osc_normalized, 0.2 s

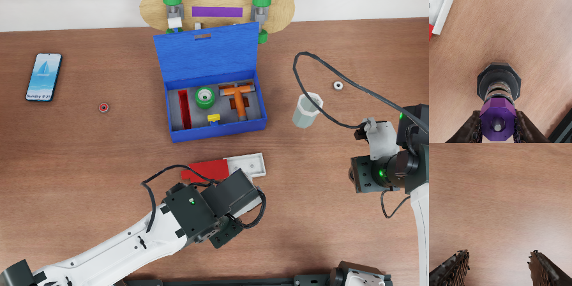R 224 -287 183, 26 3 -96, 10 -100 0, 45. L 155 5 125, 14 -22 -97, -84 -54 0, 24. Camera 23 20 891, 37 0 -93, -3 -100 -1

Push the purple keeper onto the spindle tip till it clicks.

[0.000, 0.000, 0.000, 0.000, 0.000, 0.000, 0.01, -0.003, 0.000, -0.002, 0.000, 0.000, 0.000, 1.00]
